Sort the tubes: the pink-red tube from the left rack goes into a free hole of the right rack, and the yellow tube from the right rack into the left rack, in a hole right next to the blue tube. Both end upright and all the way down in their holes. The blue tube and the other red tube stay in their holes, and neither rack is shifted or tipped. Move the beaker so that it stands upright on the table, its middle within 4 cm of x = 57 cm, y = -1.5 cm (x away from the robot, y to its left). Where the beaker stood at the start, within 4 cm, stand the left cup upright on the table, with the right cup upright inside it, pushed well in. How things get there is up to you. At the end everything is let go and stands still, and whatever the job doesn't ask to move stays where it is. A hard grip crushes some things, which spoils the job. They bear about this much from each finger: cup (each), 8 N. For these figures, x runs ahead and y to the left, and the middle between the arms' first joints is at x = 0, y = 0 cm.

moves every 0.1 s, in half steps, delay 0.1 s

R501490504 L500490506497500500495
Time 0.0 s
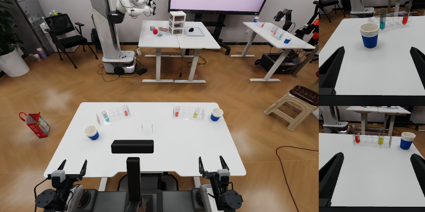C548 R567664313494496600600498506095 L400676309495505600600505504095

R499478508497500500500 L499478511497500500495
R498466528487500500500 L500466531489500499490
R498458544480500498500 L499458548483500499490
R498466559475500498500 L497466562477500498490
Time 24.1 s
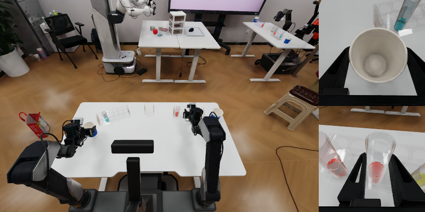C548 R557694415489535593599500512029 L392685365490551586599500511075

R497512497 L500488500
R497508500 L498486501
R497504500 L500484500
R497504500 L500482500
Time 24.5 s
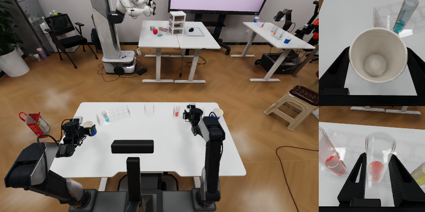C548 R557695414489536593599500512029 L392682365490551586599500511075

R497502500 L498488501
L498494501
hold
hold
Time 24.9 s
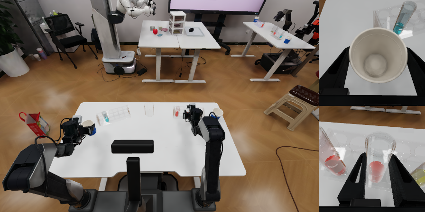C548 R557696414489536593599500512029 L392681366490550586599500511075

hold
R500500500500500500514 L511500501
R500500500500500500513 L523500502500504500500
R501492492500500500507 L548502504499512498500
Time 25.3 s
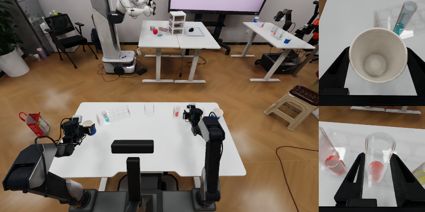C548 R557696414489536592599500512037 L392681366490550586599501511075

R503486485 L565504506499516498500
R504470471 L575504508500518500500
R505456459 L576504510502518499500
R512450456497500500500 L577506511502518499500
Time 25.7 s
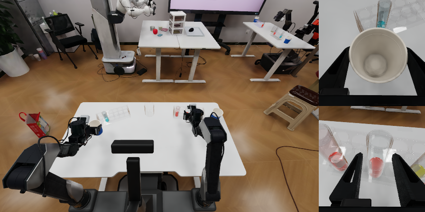C548 R557692409489537592599500512041 L406681367500550586600500499075

R521450459494502500500 L576506510500518500500
R535456470490506501500 L576504510500518500500
R543464480486506499500 L576502510500518500500
R544468490487506497500 L576504510499518498500
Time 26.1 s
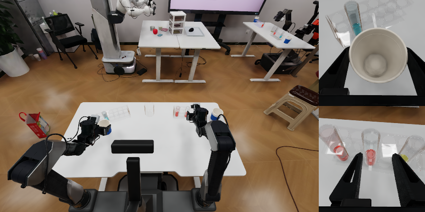C548 R562685403491544590599500510041 L418682368509550586599501489075

R539474494489506499500 L576506510500518497500
R533480499492504499500 L576506510500518500500
R528484500493504501500 L576506510500518500500
R524488501494504500500 L576504510500518500500
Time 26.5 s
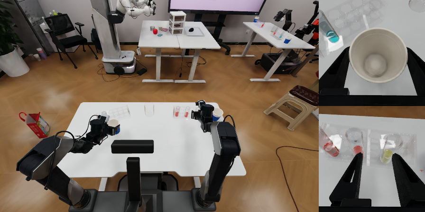C548 R569682402494551586600500507041 L433683370520550584597500477075

R521488500494504500500 L576508507500516500500
R517488501 L577506508500516500500
R516490500497502500500 L577508508500518500500
R516492500496502501500 L575506508500518500500
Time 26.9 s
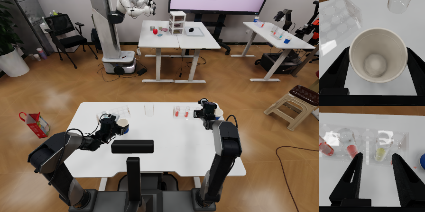C548 R573680402496555583600500505041 L449683372531550581593500464075

R516492500 L576508507500518500500
R514490501497502500500 L576506507500518500500
R516492500 L576508507498518501500
R508492501 L576506507498518501500
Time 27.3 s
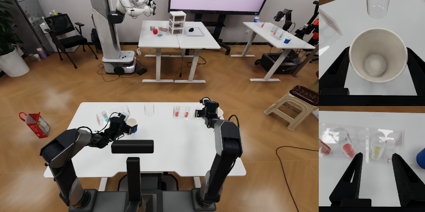C548 R575679402497557582600500504041 L463684374540550577589500454075

R506496500 L578506505500518500500
L571508503500518500500
L565510503500516500500
L552514503500512500500
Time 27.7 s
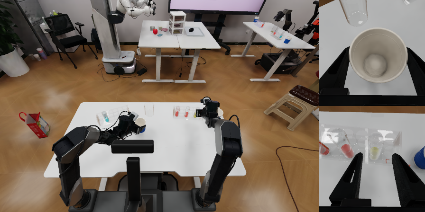C548 R575679402497557582600500504041 L477685375549550572583500444075

L545516504498510501500
L533522501498508501500
L524522501499506498500
L516524500
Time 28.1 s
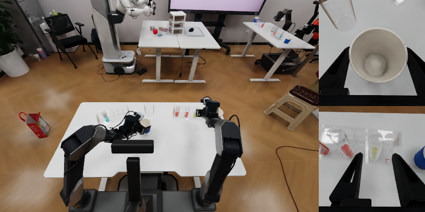C548 R576679402497557582600500503041 L483689376553550569579500439075

L512522498
L507520496
L505520496
L503520497
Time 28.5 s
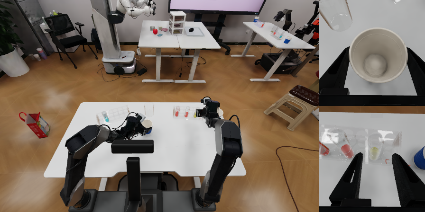C548 R576679402497557582600500503041 L485691376553550568579500439075

L502520496
L500518497
L500520497
L500514497
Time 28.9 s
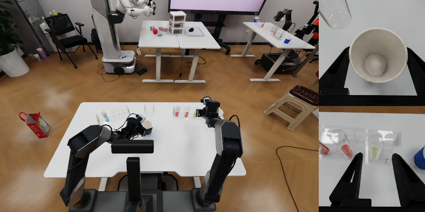C548 R576679402497557582600500503041 L485694376554549568579500439075

L500510497
L500504497
L500504497
L500504497
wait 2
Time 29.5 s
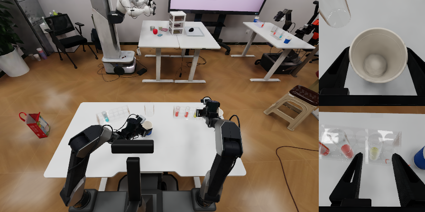C548 R576679402497557582600500503041 L485695376553550568579500439075

hold
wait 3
R500502503497500500500 L500500500501502502512
R499506508 L500500500500502500512
R500516521 L496492495500500500507
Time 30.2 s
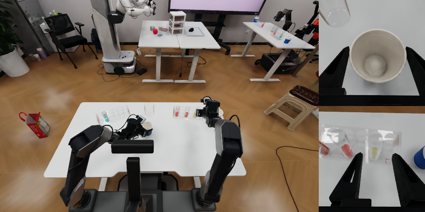C548 R576678402497557582600500503041 L485695376554550568579500438083

R500530531 L491486489
R498538535 L482470479
R498538538 L476458468
R497536537 L487454469502508499500
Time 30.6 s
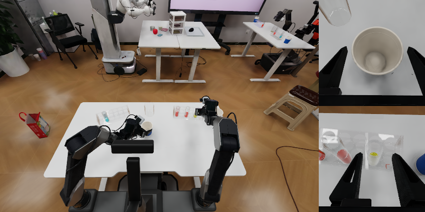C548 R576683407497558582600500504041 L483692373553550568579500438087

R497536534 L501458473503514497500
R494526524500500500495 L525472487503524497500
R494520515500500500495 L546482496505532496500
R496510508500500500490 L558486507506534495500
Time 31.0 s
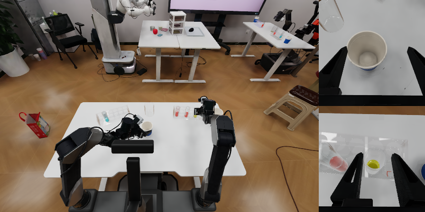C548 R576690413497558581600500504037 L487684368566547559567499426087

R495502504500500500490 L560488510506534495500
R497500503500500500490 L560488512505534493495
R497502500500500500490 L558486514505534493495
R496500501500500500495 L553486513505530493490
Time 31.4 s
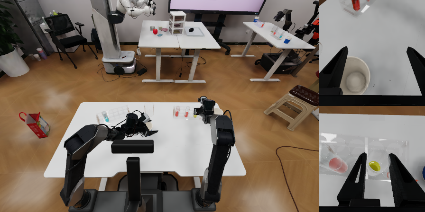C548 R576689414497558581600500504030 L498682368579542544549499413084

R496502501500500500495 L547486513503528495490
R497490500500500500495 L540486511502524496490
R498478501501500502505 L533488511502520496490
R498460501 L526488509505516496490
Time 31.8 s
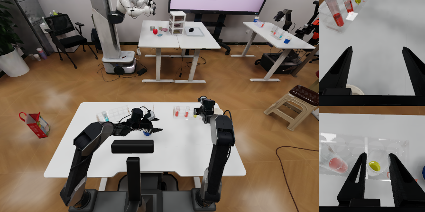C548 R576689413498559581600500503030 L509680369589538526529499404068

R498442501 L523492509503514497490
R500432503 L519492507500512497490
R500434503 L515492508500510497490
R497438500 L511494507502508499490
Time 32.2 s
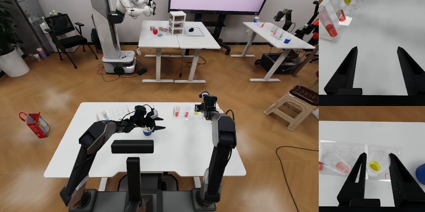C548 R576680414498558581600500503030 L513679370591536519521499402055

R497440500500498500500 L511494507503508497492
R481444487500486500500 L511494504502508499495
R468448474503474500500 L511496507502508499500
R462460464503466500500 L511494507500508497500
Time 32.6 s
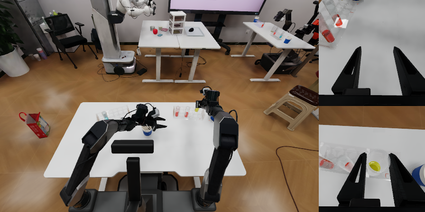C548 R572668411489559580599501513030 L516678370593535514515500401045

R460472458502464499500 L509494505500506497500
R458486457500464500500 L504496505
R458496457500462500500 L500496503
R457504458500462500500
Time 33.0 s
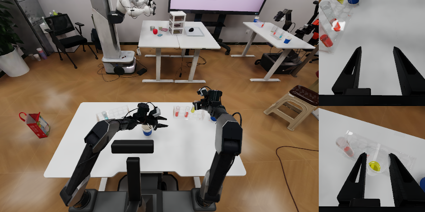C548 R563664404469557576593500538030 L517677371593534511512499401044

R457510458500464500500
R454514458499464498500
R451518457497462500500
R450518459498462501500
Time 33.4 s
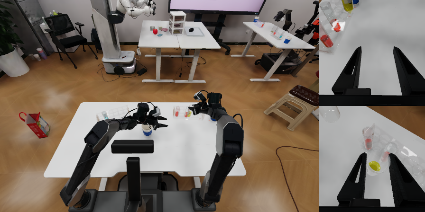C548 R553666395447557563577500564030 L517677371593534511512500401044

R448520460498462501500
R447522458497462500500
R447520458497462500500
R449522461497462500500
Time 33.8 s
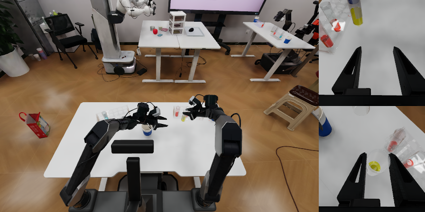C548 R542670386432558546556500583030 L517677371593534511512500401044

R452518465500464500500
R459516469498470501500
R461512472498474501500
R469510479500478500500
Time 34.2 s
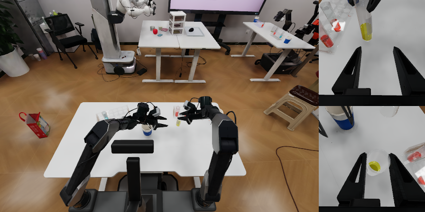C548 R534673380423557529536500593030 L517677371593534511512500401044

R473508481500480500500
R480506485498484501500
R483506489498488501500
R485506489500490500500
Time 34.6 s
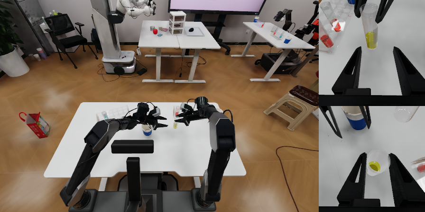C548 R530674377421557521526500597030 L517677371593534511512500401044

R485504489500490500500
R487504490500490500500
R488504492500490500500
R488504492499492498500
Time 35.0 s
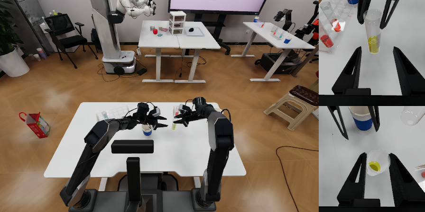C548 R527675375420557516519500598030 L517677371593534511512500401044

R488502492500492500500
R492502494
R496502498
hold
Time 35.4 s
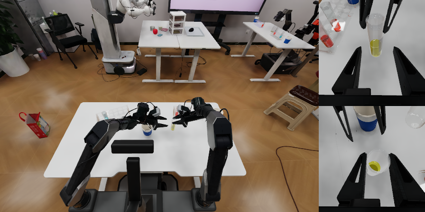C548 R526676374419558512515500599030 L517677371593534511512500401044

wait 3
L508508501498500501500
L515516503497500503500
L524524504495502504500
L528530502494502505500
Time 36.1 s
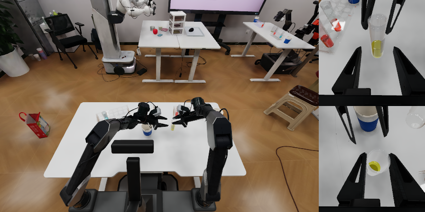C548 R525676374419557512515500599030 L518678372593535511512499401044

L533522501495500504500
L530514501
L526504499
L523502499
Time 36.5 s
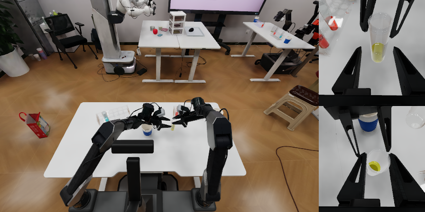C548 R525676374419557512515500599030 L524682373592537510512497401044

L520502499
L520502499
L517504499
L517502499
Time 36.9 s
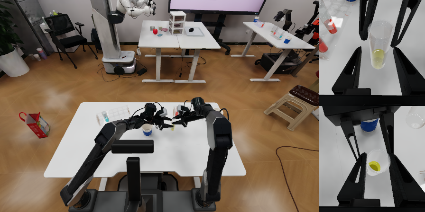C548 R525676374419557512515500599030 L527682373592537510512497401044

L517504499498500501495
L517502499498500501495
L512502498498500501490
L506502498498500501490
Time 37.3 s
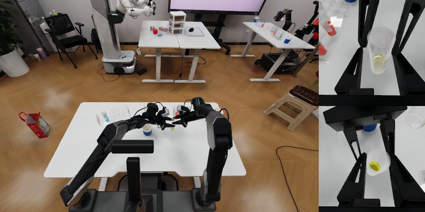C548 R525676374419557512515500599030 L529682374592538510512497401038

L504502499500500500490
L503502497500500500490
L503502500500498500490
L503502500500498500495
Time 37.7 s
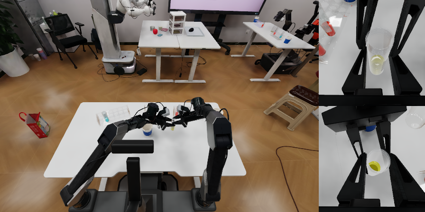C548 R525676374419557512515500599030 L529682373592538509511497401029

L503500500500500500495
L501500502500500500495
L500502500500500500505
hold
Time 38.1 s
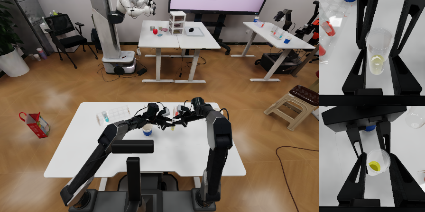C548 R525676374419558512515500599030 L529682373592538509511497401029

hold
R499498498498500501514
R499498498498500501510
R510494499500500500505
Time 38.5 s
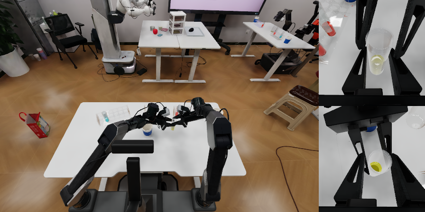C548 R525676373419557511514501599040 L529682374592538510512497401029

R521488500
R538476499
R552468500
R563470507500512500500 L488494502500498500500
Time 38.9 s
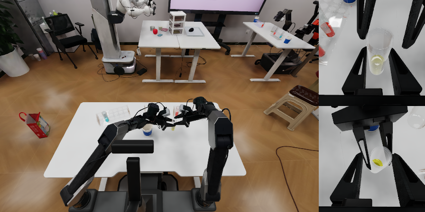C548 R529672372418557510513501599040 L530682373592538509511497401029

R568478513502520499500 L479488500500496500500
R569494520502530499540 L459472501500494500500
R569502526501538502540 L444458502502492499500
R567510527501540502535 L434454506503490497500
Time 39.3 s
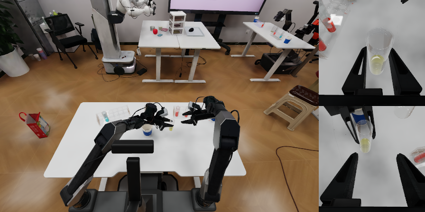C548 R542669376421556525531502595073 L523679373592538512514496401029

R567514527502540499517 L432458502502490499500
R566514526502540499506 L429466502502490499500
R565512524503540500500 L427468503500490497500
R566512526503540500500 L427472503500490497500
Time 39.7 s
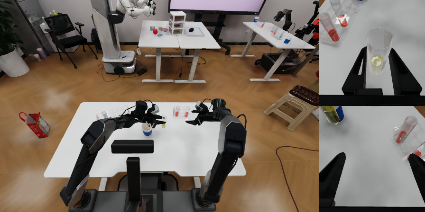C548 R553671381429555543553502585089 L512673373591538518520497402029

R566514526503540500500 L427474503502492499500
R566514526503540500500 L426478505502492499500
R567514524502540499500 L424480506502490499500
R567512524503540497500 L424486506503490500500
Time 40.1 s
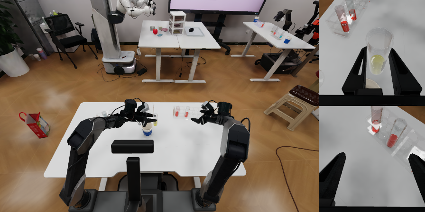C548 R565674386444555562575502566089 L498670374590537523527496404029

R566512526504540499500 L426488505503492500500
R565512524503540500500 L424492506502492499500
R565514524502540499500 L423494507502490499500
R565514524502540499500 L423498507502490499500
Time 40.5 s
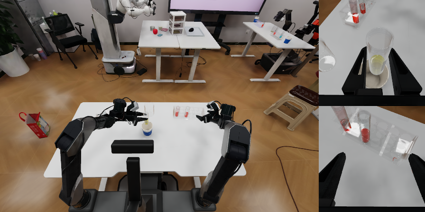C548 R578676392464554576590501543089 L483668375588537529532497405029

R565516524503540500500 L425500508503492500500
R567518524503540500500 L424504509503490500500
R566518523500538500500 L424504509502490499500
R562514524500536500500 L424504506502492499500
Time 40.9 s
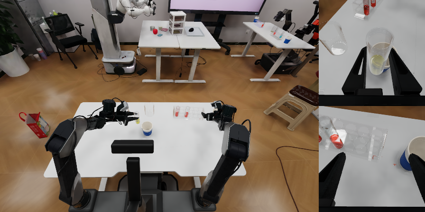C548 R591679397489553584599501513089 L467670377586536535539498408029

R559512524502536499500 L424504509502490499500
R552508522503532497500 L424504509503490500500
R544508518503526500500 L425504508503492500500
R536508515503520500500 L424504506502490499500
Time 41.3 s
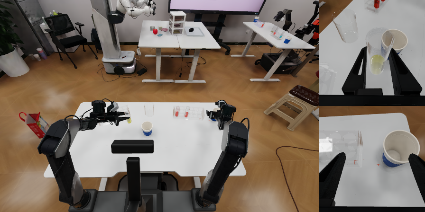C548 R600681401507552585600500492089 L454671378584536540543499410029

R533506511502518499500 L423506507500490500500
R529504510502516499500 L424506506500490500500
R523502509502514499500 L424504509502490499500
R521502509500512500500 L424504506502492499500
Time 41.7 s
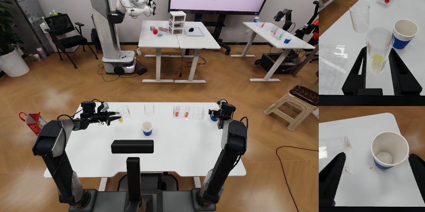C548 R606682403517551584598500481089 L440672380582535546549499413029

R519502507500510500500 L424506506500490500500
R521502506502510499500 L427506506500490500500
R519504505502510499500 L433506507500492500500
R518504506500510500500 L441502508500492500500
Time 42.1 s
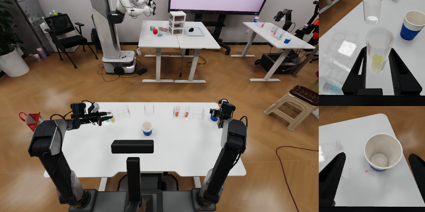C548 R609683404522551583597500474089 L426673380579535550554499416029

R518502506500510500500 L450500508502494499500
R513500503502506499500 L460500505
R506500500 L464502504500496500500
R506500500 L471500503
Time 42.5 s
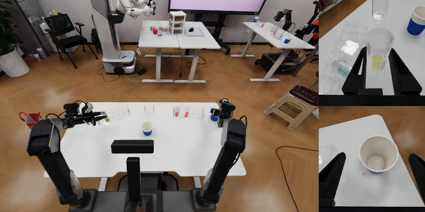C548 R611683405526550582595500470089 L416674381577535553557499418029

R506500500 L477498504502496499500
R504500499 L480498504
R504502499 L481498503
R504500499 L488500502
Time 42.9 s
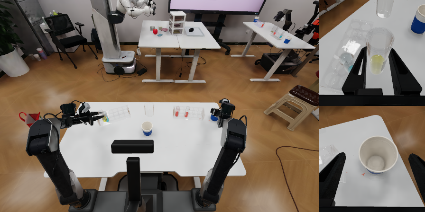C548 R611683405526550582595500470089 L412674382576534555559499419029

L488498502
L487498503501498502500
L484498503
L484498503
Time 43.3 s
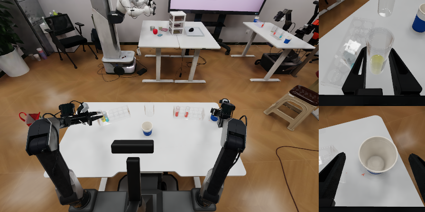C548 R611683405526550582595500470089 L410674382576535555559499419029

L488498502
L494498502
hold
hold
